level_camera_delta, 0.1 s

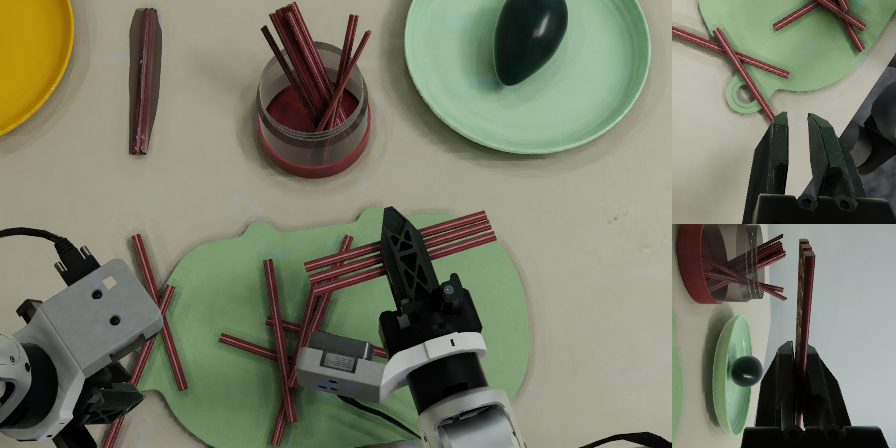R 26 728 279, -29 1 96, -1 -100 1, 3. L -153 746 171, 39 90 19, 59 -9 -80, 14. Camera 833, -2 93 36, 100 2 0

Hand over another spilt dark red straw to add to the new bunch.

R500500500500500500497 L490514482519478472499
